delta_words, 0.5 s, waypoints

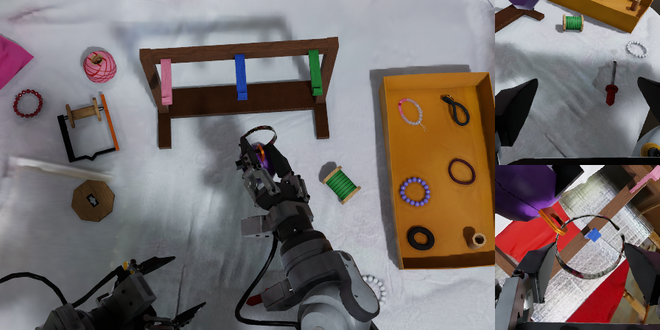R 17 981 359, -34 22 92, -70 -71 -9, 61. L -93 1053 160, 74 48 47, 57 -7 -82, 88. Camera 1229, 0 95 32, 100 0 0

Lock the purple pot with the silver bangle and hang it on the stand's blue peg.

R left 23 away 26 tipnear 1 close 41 L down 1 near 2 tipaway 0 open 1
